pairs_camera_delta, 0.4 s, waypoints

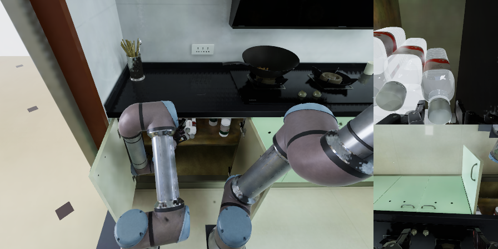R 537 -127 435, 10 33 94, -100 5 9, 88. L -19 -10 1165, 41 -63 66, 1 -71 -70, 48. Camera 583, 1 -75 -66

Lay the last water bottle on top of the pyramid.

R: grip=+1 | L: position x=+1 y=+35 z=-37 rotation rx=-0.4 ry=+0.0 rz=+0.0 grip=-1
